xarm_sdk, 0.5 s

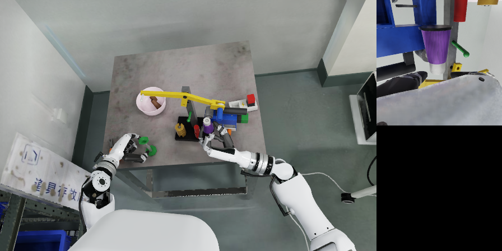R 506 -40 153, 88 47 6, -47 88 1, 32, tips -39 123 190, -45 173 208, -50 121 152, -70 125 143, -91 130 136. L 468 190 49, 36 -70 -61, 88 48 -3, 31, tips 21 95 202, 22 162 214, 33 118 159, 55 122 155, 77 127 151. Camera 123 -129 908, 44 18 -88, 9 -98 -15
right.set_servo_cartesian([506.1, -40.4, 153.3, 8.0, 86.8, 36.2])
right.set_gripper_position(287)
right.move_thumb(-39.1, 123.3, 189.9)
right.move_index(-44.6, 173.3, 207.6)
right.move_middle(-50.0, 121.4, 151.9)
right.move_ring(-70.3, 125.1, 143.3)
right.move_little(-91.0, 130.4, 135.8)
left.set_servo_cartesian([468.1, 190.1, 49.5, -177.4, 52.2, 120.6])
left.set_gripper_position(262)
left.move_thumb(21.4, 95.1, 201.9)
left.move_index(22.2, 161.8, 213.7)
left.move_middle(33.0, 118.1, 159.2)
left.move_ring(54.8, 121.7, 154.6)
left.move_little(76.7, 126.8, 151.0)

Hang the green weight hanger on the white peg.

right.set_servo_cartesian([487.4, -50.8, 151.8, 7.4, 87.0, 35.3])
right.set_gripper_position(336)
right.move_index(-44.7, 172.6, 207.6)
left.set_servo_cartesian([472.1, 180.9, 40.4, -177.7, 52.2, 120.8])
left.set_gripper_position(230)
left.move_thumb(21.4, 94.9, 201.9)
left.move_index(22.2, 162.1, 213.7)
